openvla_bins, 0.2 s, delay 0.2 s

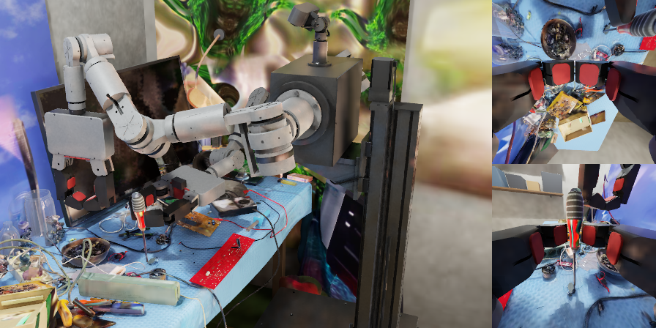R -303 150 1634, -61 37 -70, -79 -26 55, 3. L -435 137 1594, 0 94 34, 93 13 -35, 0. Camera 866, 0 -94 -34

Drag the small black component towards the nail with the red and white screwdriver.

130 128 128 128 128 127 0 128 128 128 128 128 128 0
